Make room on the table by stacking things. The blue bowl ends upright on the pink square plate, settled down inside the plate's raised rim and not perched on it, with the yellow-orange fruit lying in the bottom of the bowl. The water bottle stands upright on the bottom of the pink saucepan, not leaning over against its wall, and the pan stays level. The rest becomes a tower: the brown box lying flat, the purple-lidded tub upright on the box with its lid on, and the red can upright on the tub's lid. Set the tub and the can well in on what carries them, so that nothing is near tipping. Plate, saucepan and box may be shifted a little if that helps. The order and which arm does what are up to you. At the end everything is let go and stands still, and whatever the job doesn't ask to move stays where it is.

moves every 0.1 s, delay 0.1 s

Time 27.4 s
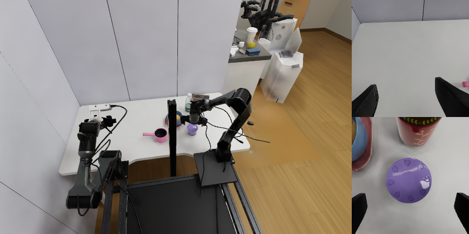C545 R531715448506593536599499487106 L405671407478558579596499527073

L487529477506487500500
L493519487503492500500
L496511494501496499500
L498505498
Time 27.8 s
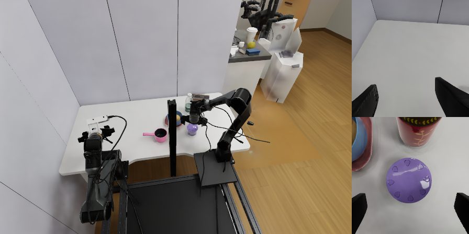C545 R531715448506593536599499487106 L402677402470553579593497537073

L499504499
L500505499
L500505499
L500504499
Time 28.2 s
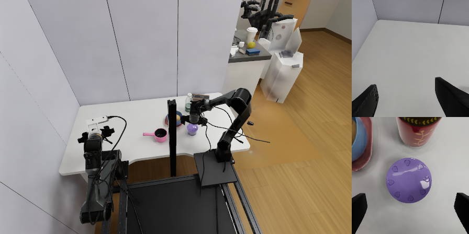C545 R531715448506593536599499487106 L402678402470553579593497537073

L500502499
hold
hold
hold
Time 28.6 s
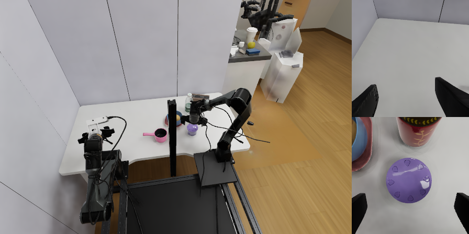C545 R531715448506593536599499487106 L402678401470554579593496538073

R500510505
R500519509
R500534515
R502544517
R503543516
